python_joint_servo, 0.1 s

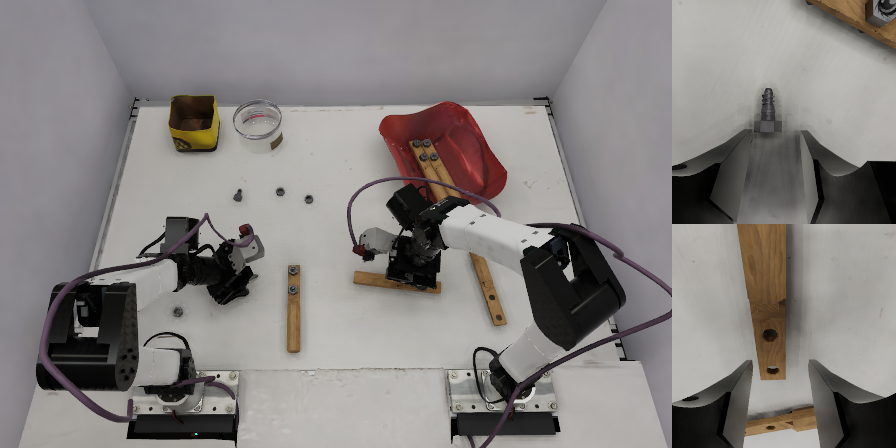R joints 33 93 53 -43 -5 -44, 228 -169 49, 3 15 -99, 99 -15 1, 47. L joints -1 78 25 -13 38 57, 228 221 19, 29 -61 -74, -89 -46 3, 42. Camera -164 18 978, 49 0 -87, -1 -100 0
right.servo_j([0.568, 1.630, 0.931, -0.749, -0.092, -0.760])
right.gripper.move(0.047)
left.servo_j([-0.022, 1.368, 0.436, -0.221, 0.659, 0.992])
left.gripper.move(0.042)

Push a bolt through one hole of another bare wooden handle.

right.servo_j([0.579, 1.670, 0.886, -0.696, -0.084, -0.750])
right.gripper.move(0.048)
left.servo_j([-0.014, 1.386, 0.437, -0.185, 0.684, 1.013])
left.gripper.move(0.043)
